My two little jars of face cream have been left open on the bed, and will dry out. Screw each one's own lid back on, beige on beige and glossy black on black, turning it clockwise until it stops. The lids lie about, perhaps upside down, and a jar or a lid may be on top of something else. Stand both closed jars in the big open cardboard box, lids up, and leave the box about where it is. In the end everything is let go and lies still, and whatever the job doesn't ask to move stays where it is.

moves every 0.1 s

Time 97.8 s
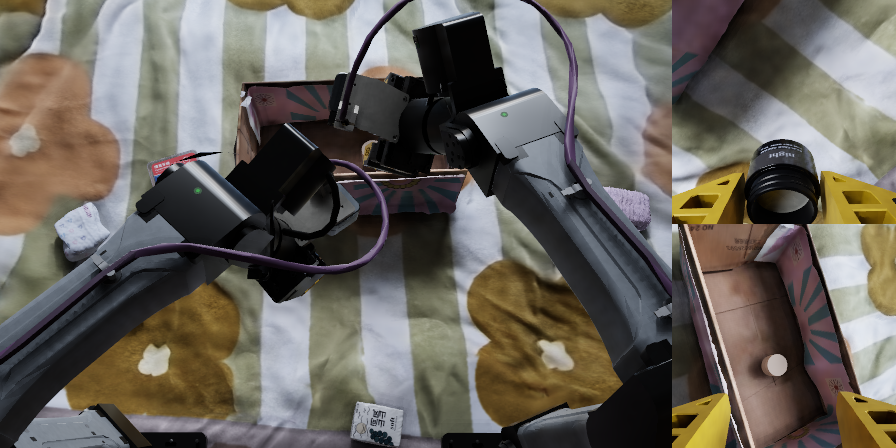C569 R513659348455575548525459588050 L490671308524596517564498423034

R482474499515498521500 L478465491504498488500
R482472498515497521500 L478463492506498487500
R482470497516496522500 L480460492507498487500
R483471497515495521500 L482460494508498487500
R483469495516494521505 L484455495509498487500
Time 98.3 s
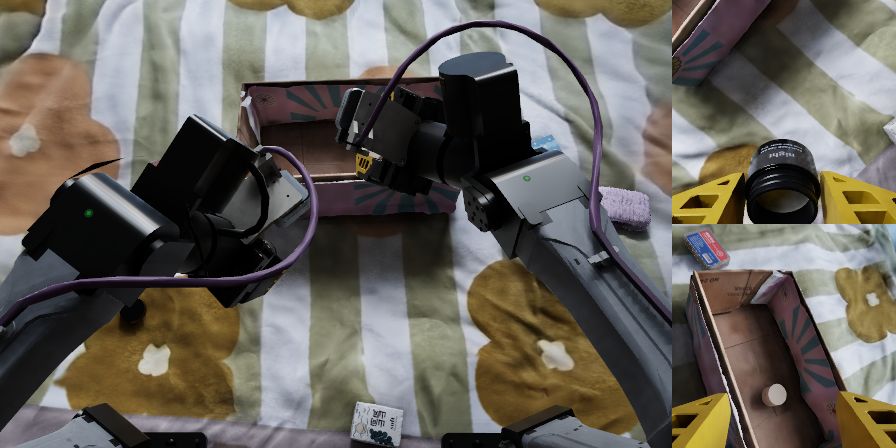C569 R511654342442559556533453582051 L481659306533591524569494428034

R482467494516493522505 L485450496511498486500
R483469494516493520500 L487453497511498486500
R484467492516492521500 L490451495512498486500
R484465491517492521500 L493449494512498486500
R485466491516492519500 L496452495512498487500
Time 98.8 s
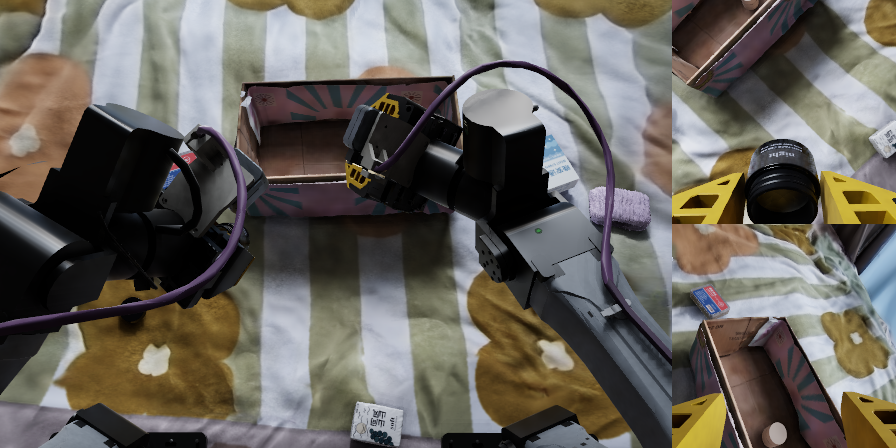C569 R508648337429538559539451578054 L476643304542584534572492431034

R485464490517491519500 L500450495512498486500
R486463489518490519500 L503449494512497486500
R487466488517490518500 L504451495511497486500
R487465486517489517500 L507448495511497485500
R487462484518488517500 L509447493511497484500
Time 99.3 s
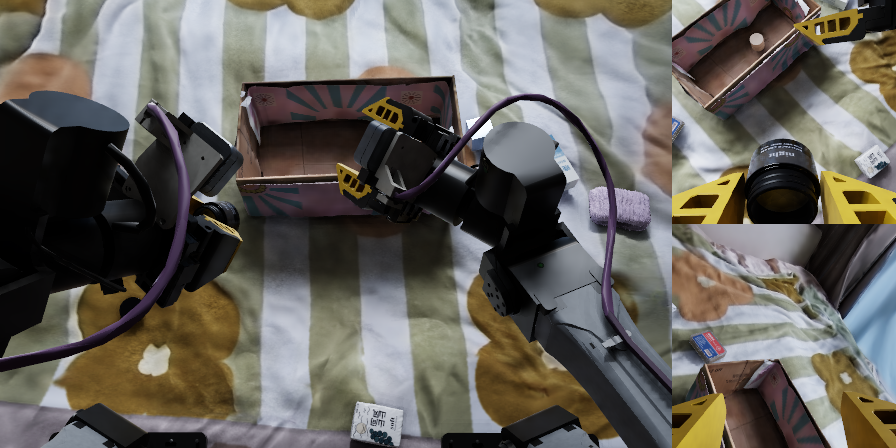C569 R505641333420517558542448574054 L476628303549575544574491433034

R488464483517488516500 L511448493511498484500
R489463480518487516505 L511448495510497484500
R489463478519486516505 L511448497510496484500
R489466479518486514500 L510452499509496485500
R489464475520484515500 L511456501508496485500
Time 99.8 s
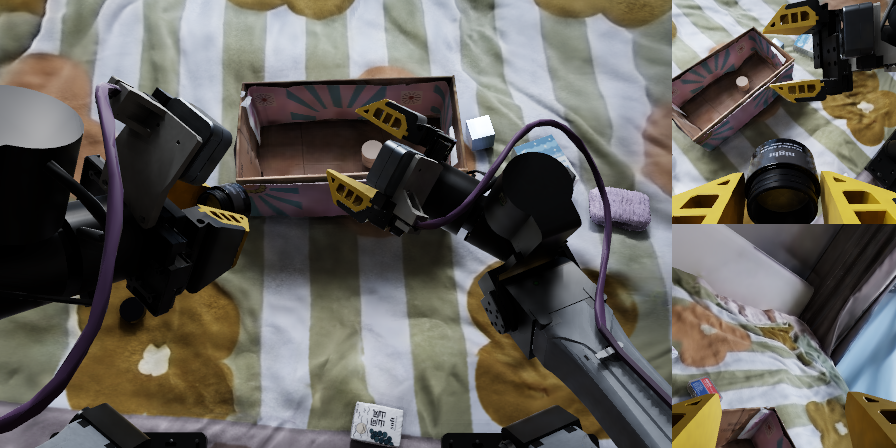C569 R503633327413496549543444571059 L481612299560563550572485432034

R488461471521483515500 L512457503508497485500
R487462468522480515500 L515464504507498487500
R487465468522480513500 L517470506507499489500
R490476476517484509500 L513476507506499490500
R492480476516485507500 L512480509507499492500
